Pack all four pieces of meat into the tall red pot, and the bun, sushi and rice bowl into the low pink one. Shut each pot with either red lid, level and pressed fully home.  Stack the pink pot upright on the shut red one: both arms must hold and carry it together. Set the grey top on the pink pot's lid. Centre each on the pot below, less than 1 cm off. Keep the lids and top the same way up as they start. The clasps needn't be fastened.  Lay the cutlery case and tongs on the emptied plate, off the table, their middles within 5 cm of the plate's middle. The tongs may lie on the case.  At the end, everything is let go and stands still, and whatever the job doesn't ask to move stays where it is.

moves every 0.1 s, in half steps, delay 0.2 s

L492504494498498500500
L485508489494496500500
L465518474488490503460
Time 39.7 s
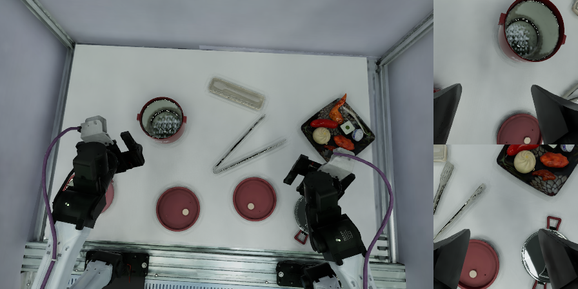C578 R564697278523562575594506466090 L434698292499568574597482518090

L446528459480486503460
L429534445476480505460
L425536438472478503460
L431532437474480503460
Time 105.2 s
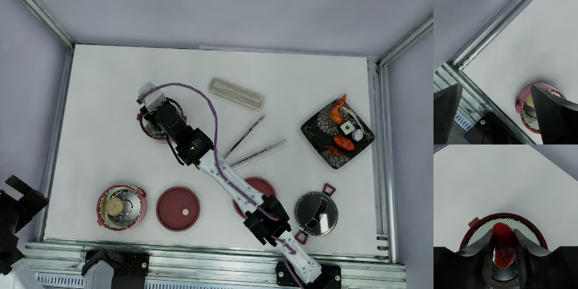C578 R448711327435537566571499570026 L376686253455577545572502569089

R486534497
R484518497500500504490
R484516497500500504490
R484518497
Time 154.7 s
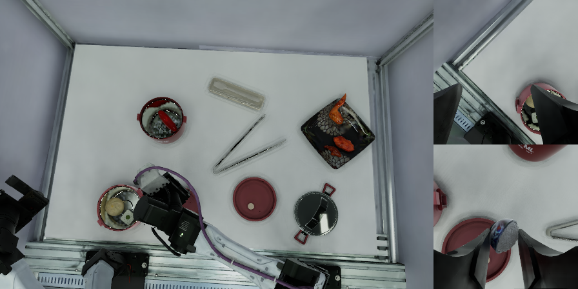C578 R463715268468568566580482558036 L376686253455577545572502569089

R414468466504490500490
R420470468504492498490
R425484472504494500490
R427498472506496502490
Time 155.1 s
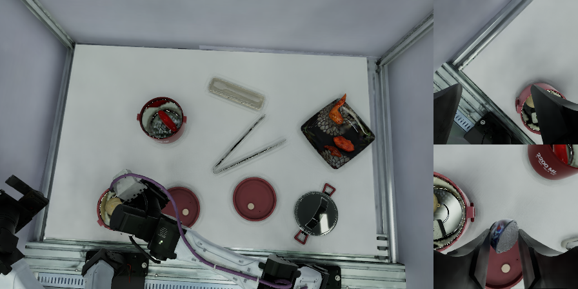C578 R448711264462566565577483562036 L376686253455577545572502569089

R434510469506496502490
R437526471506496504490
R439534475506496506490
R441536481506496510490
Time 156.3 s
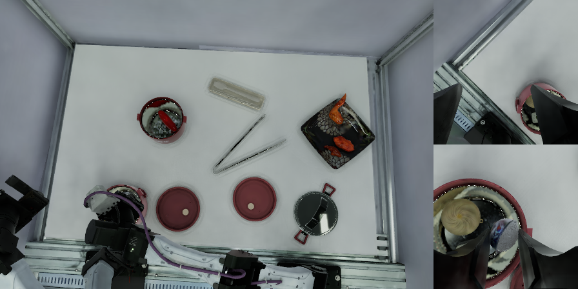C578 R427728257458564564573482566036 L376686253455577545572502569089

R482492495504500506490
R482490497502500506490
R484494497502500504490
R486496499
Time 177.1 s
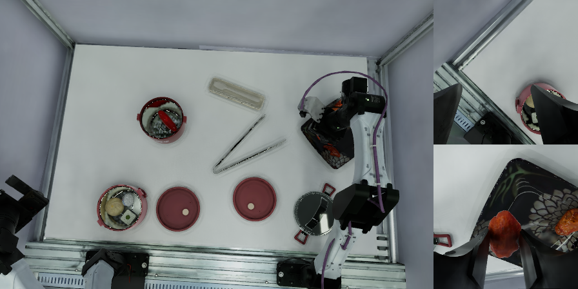C578 R585730309474597501543511590038 L376686253455577545572502570089

R419436520524508495490
R449444519522508497490
R451444522524508497490
R447444523524508499490
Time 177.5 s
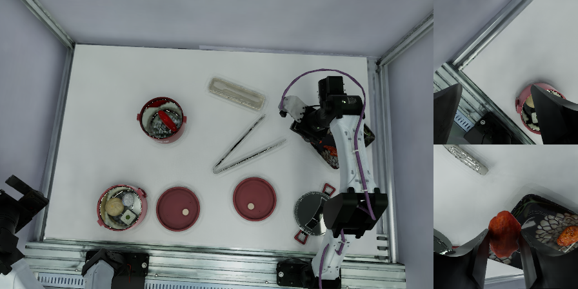C578 R570726309476597505543506590038 L376686253455577545572502570089

R431440523526508499490
R445440523526506501490
R437438521526506503490
R439438523528508503490
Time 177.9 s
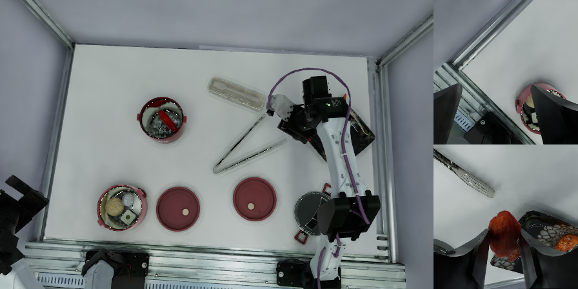C578 R561724310477597510543501590038 L376686253455577545572502570089

R429434527530510505490
R447438527526510503490
R437436525526508507490
R437432527526510509490
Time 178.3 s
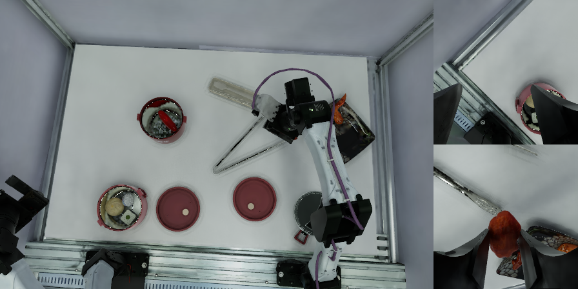C578 R550722311477596516544496590038 L376686253455577545572502570089

R425426532531510511490
R441426531528508509490
R434418533531508511490
R432412537533510512490
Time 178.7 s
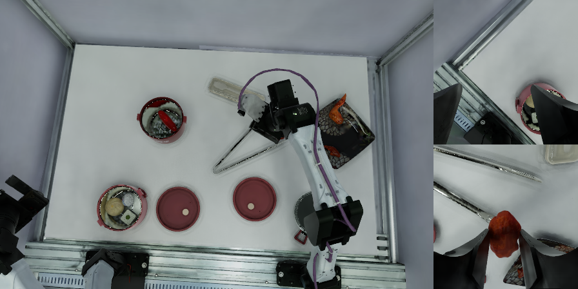C578 R539721311475595520545493589038 L376686253455577545572502570089

R422406542535512514490
R436414539533510514490
R432416537531510517490
R432422537529512517490
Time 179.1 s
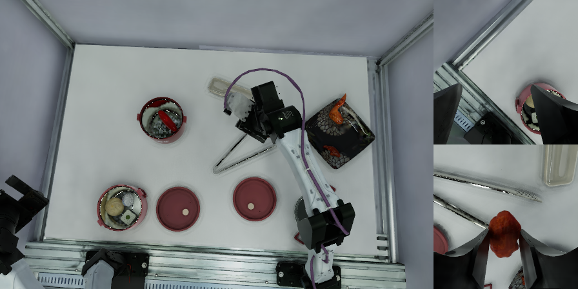C578 R529717312473593526546489588038 L376686253455577545572502570089

R420414542531512519490
R432424541529510517490
R426436538525510519490
R428450536523512519490
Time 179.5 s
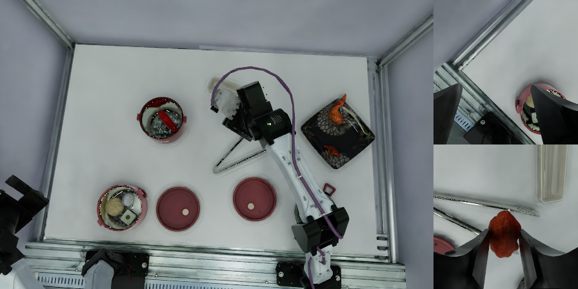C578 R518711314469589534549484586038 L376686253455577545572502570089

R418446540523514523490
R432446539523512519490
R426438540525512525490
R424436542527512527490
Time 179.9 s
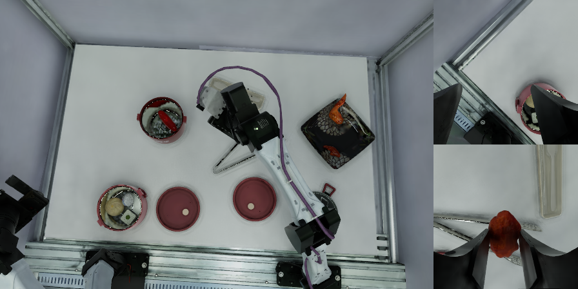C578 R507708314464585539552483584038 L376686253455577545572502570089

R416432542530514531490
R428436542527512527490
R422436540527512529490
R418434544528512533490
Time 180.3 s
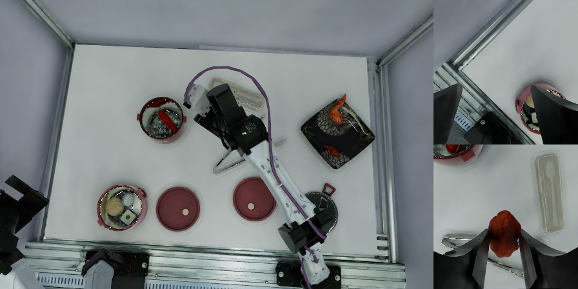C578 R497705316459580545555483581038 L376686253455577545572502570089

R410430546530514537490
R398432545532514542490
R392434543532514544490
R396436545530514545490
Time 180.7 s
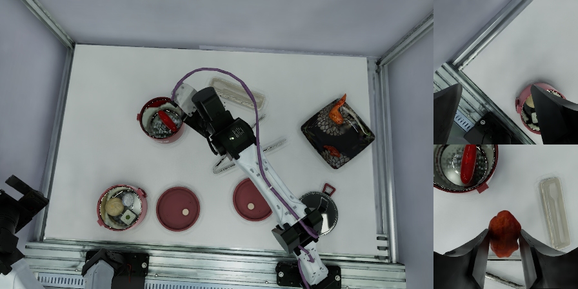C578 R485703317453573550560484579038 L376686253455577545572502570089

R400460545526514543490
R404480545522514541490
R416482544520514539490
R422492540516512535490
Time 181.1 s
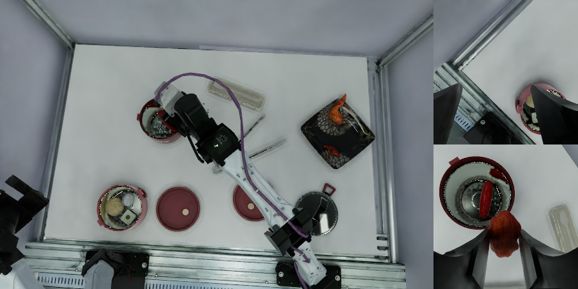C578 R470702318444560557564488576038 L376686253455577545572502570089

R426502538514512533490
R432506537513512529490
R438516535511510527490
R446516533511510525490
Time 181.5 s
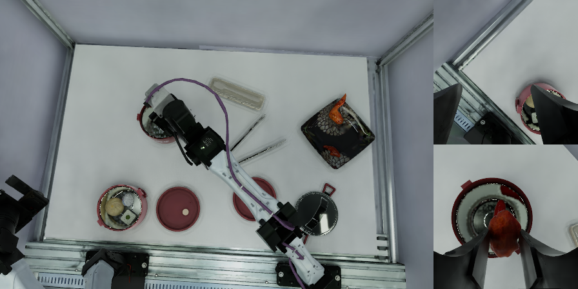C578 R459709320440554559567494574038 L376686253455577545572502570089

R456504534513508523490
R466498534511508519490
R475498531511508515490
R479498529509508514490
